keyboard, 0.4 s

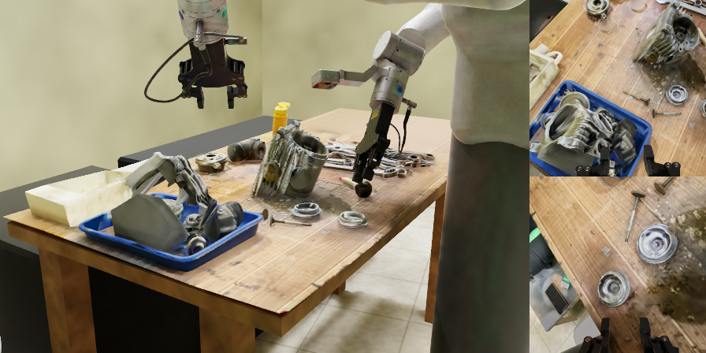R 178 296 975, -33 78 -53, -30 45 84, 31. L -71 131 808, 1 74 67, 100 -1 -1, 36. Camera 373, 0 30 96, 100 0 0

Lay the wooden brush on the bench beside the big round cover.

R> d11 r2 w42 k1 e22 l13 x1 L> x1
